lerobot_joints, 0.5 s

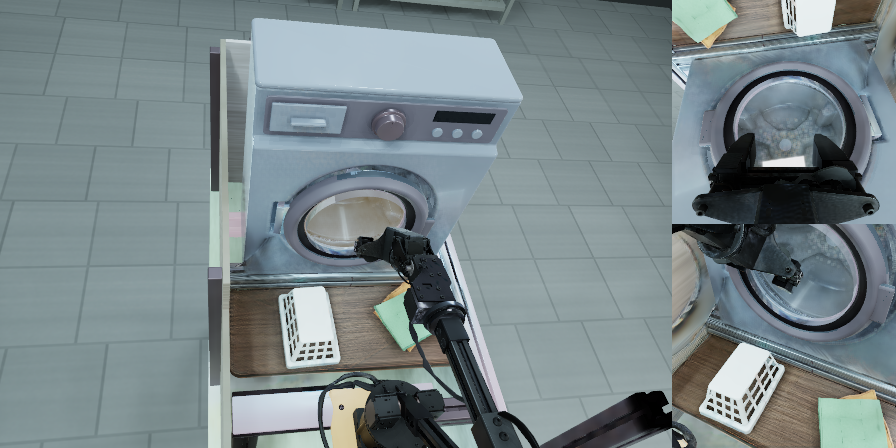R joints 2 -43 55 4 34 5, 222 8 280, 68 4 -73, 6 99 10, 49. Camera -201 250 915, 58 -22 -79, -13 -98 18
{"j1.pos": 2.1, "j2.pos": -42.9, "j3.pos": 54.8, "j4.pos": 4.0, "j5.pos": 34.1, "j6.pos": 4.6, "grip.pos": 98}

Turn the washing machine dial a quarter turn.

{"j1.pos": 3.4, "j2.pos": -48.1, "j3.pos": 52.5, "j4.pos": 1.0, "j5.pos": 20.6, "j6.pos": -0.4, "grip.pos": 99}
